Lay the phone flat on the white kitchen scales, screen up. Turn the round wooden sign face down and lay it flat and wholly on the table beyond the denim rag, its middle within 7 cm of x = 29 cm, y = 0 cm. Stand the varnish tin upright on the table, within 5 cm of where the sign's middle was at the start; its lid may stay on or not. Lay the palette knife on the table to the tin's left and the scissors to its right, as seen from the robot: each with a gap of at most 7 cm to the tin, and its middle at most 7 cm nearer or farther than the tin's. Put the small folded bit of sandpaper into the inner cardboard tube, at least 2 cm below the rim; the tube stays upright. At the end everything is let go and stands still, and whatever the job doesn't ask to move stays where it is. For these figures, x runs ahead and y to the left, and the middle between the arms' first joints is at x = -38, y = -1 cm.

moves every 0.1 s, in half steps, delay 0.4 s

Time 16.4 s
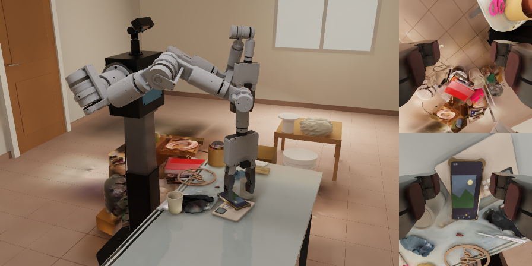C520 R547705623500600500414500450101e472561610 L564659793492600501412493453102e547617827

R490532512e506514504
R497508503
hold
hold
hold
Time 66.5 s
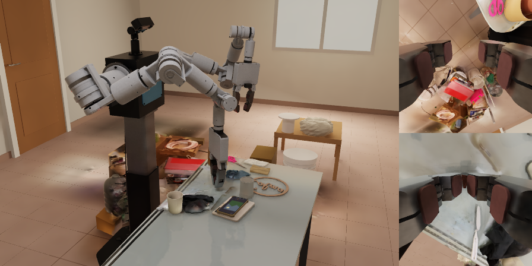C520 R524718669500600500529500404022e472558628 L564659793492600500412493452059e547608842

hold
hold
hold
hold
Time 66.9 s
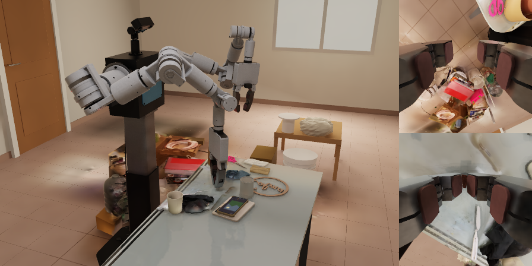C520 R524718669500600500529500404021e472558627 L564659793492600500412493452057e547608842

hold
hold
hold
hold
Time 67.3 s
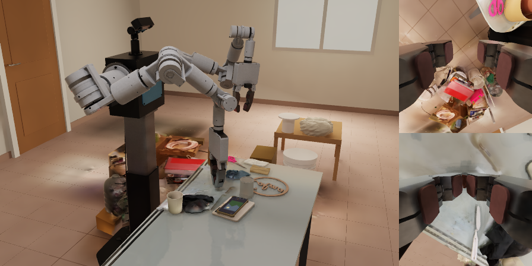C520 R524718669500600500529500404021e472558627 L564659793492600500412493452055e547608842

hold
hold
hold
hold
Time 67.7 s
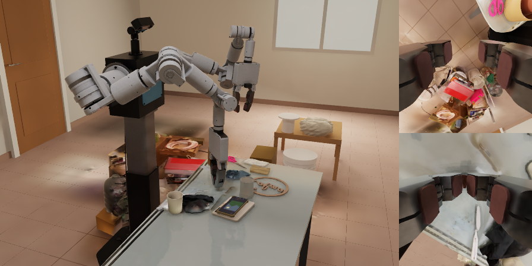C520 R524718669500600500529500404021e472558627 L564659793492600500412493452059e547608842

hold
hold
hold
hold
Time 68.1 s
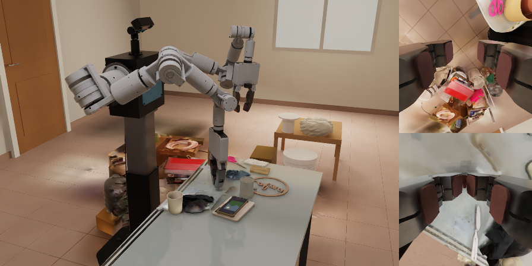C520 R524718669500600500529500404021e472558627 L564659793492600500412493452056e547608842

hold
hold
hold
hold
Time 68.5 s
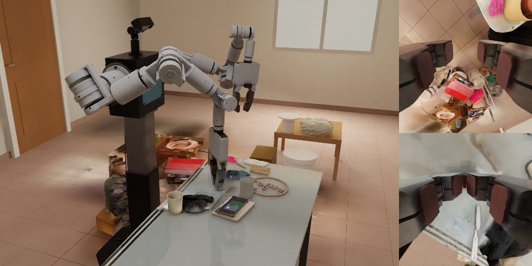C520 R524718669500600500529500404021e472558627 L564659793492600500412493452055e547608842

hold
hold
hold
hold
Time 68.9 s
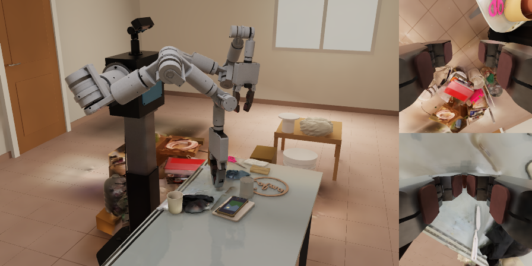C520 R524718669500600500529500404021e472558627 L564659793492600500412493452060e547608842

hold
hold
hold
R500544500
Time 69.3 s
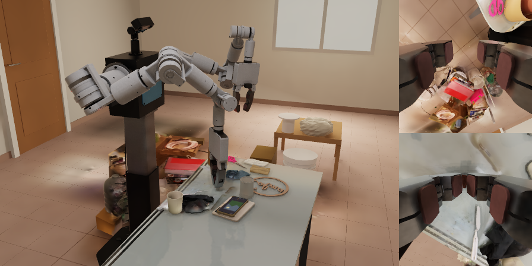C520 R524718669500600500529500404021e472558627 L564659793492600500412493452057e547608842

R500546500
R500500500
R500500500500500500500
R508488497
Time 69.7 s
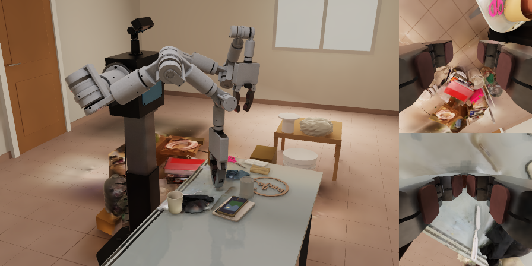C520 R525719669500600500529500404021e473558627 L564659793492600500412493452055e547608842

R502496499
hold
hold
hold
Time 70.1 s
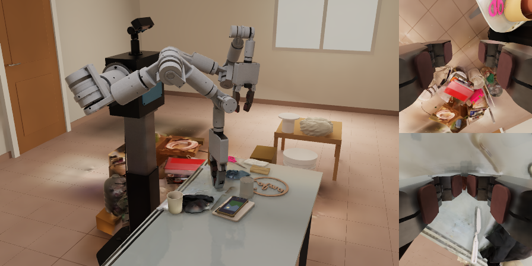C520 R524720669500600500529500404021e473559627 L564659793492600500412493452059e547608842

hold
hold
hold
hold
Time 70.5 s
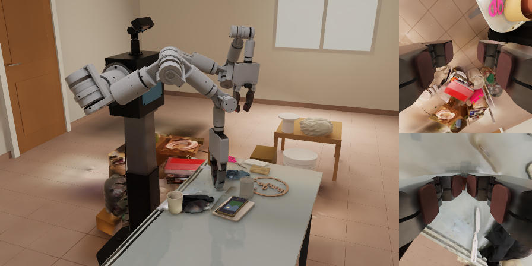C520 R525719668500600500529500404021e473558627 L564659793492600500412493452057e547608842

R500502500
hold
R500502500
R500504500
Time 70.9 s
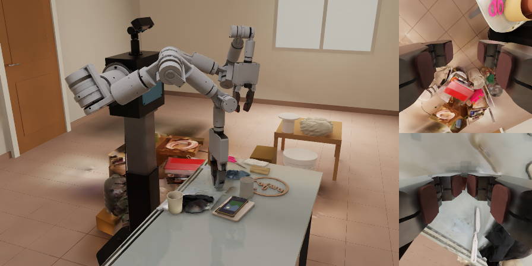C520 R525719668500600500529500404021e473558627 L564659793492600500412493452055e547608842

hold
hold
R500502500
R500504500
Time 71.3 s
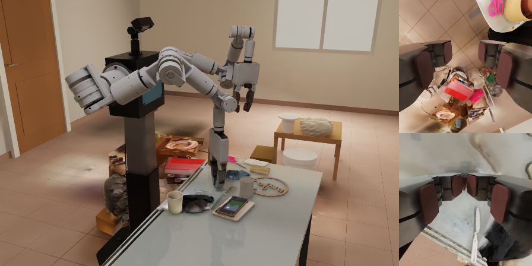C520 R525719668501600500529500404021e473558627 L564659793492600500412493452059e547608842

hold
hold
hold
hold
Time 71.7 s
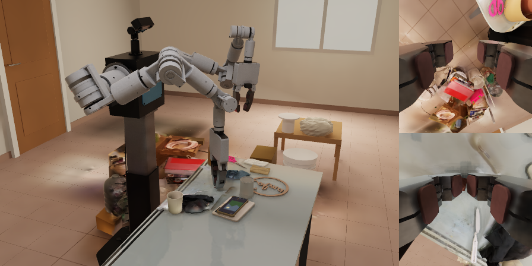C520 R525719669501600500529500404021e473558627 L564659793492600500412493452057e547608842

hold
hold
hold
hold
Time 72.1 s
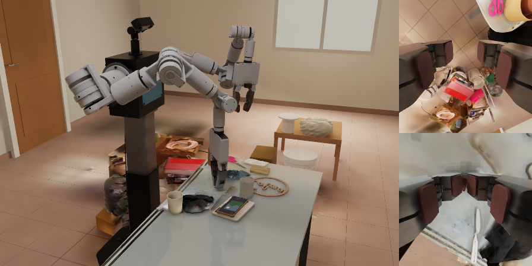C520 R525720669501600500529500404021e473559627 L564659793492600500412493452055e547608842

hold
R500502500
hold
R500502500
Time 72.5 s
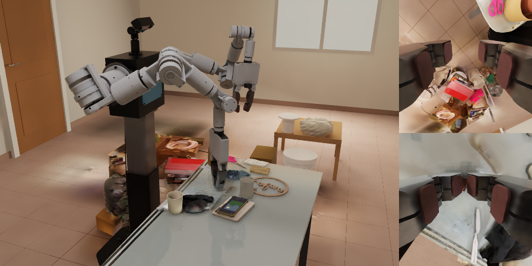C520 R525720669501600500529500404021e473559627 L564659793492600500412493452059e547608842

R500504500
hold
hold
hold
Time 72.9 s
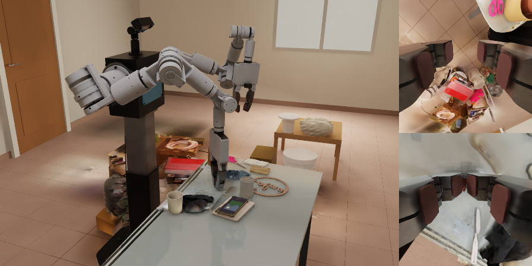C520 R525720669501600500529500404021e473559627 L564659793492600500412493452057e547608842

hold
R500498500
R500496500
hold
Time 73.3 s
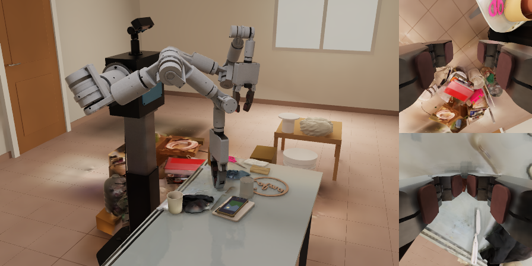C520 R525720669501600500528500404021e473559627 L564659793492600500412493452055e547608842

hold
R500498500500464500500
R500498500500426500500
R501500502500420500500
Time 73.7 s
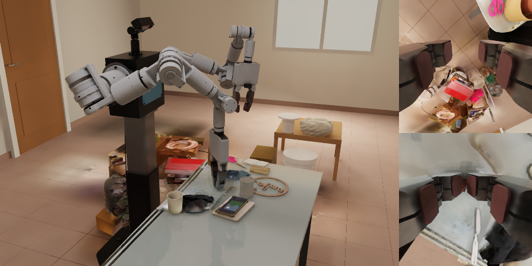C520 R525720669501600500528500404021e473559627 L564659793492600500412493452059e547608842

R499500504500420500500
R499500503502420499500
R499500504503420501500
R499500504501420502500e503512497
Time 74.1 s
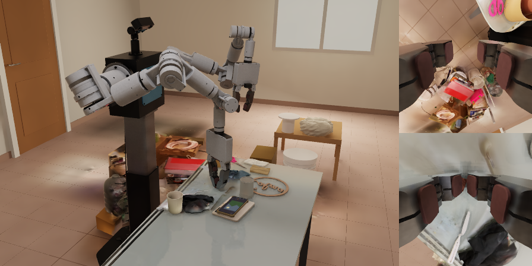C520 R525720668501600500555500416021e473561625 L564659793492600500412493452056e547608842

R499500504500420500500e501504502
R501500497500420500500
R503498501500420500500
R499500504500422500500
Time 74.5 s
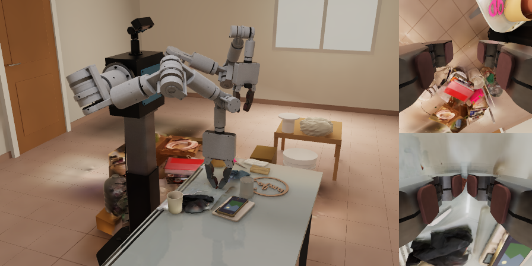C520 R525720669500600501596500473021e475566620 L564659793492600500412493452055e547608842

R499500503502420499500e500500500
R498500501502418499500e499496504
R499498498498420501500
R500500500498458501500
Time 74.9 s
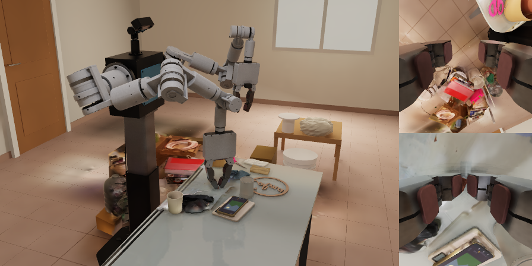C520 R525720669500600500594500535021e475568619 L564659793492600500412493452059e547608842

R500500500500494500500
hold
hold
hold
